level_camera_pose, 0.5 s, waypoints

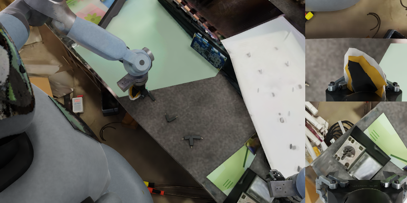R 398 959 82, 0 100 0, -4 0 100, 103. L -54 1090 511, 0 100 0, -66 0 75, 7. Camera 1100, 0 91 41, 100 0 0
R600740270500600500496500600103 L487772378500600500434500575007

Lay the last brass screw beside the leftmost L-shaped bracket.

R599740270500600500496500600103 L487768378500600500434500575012
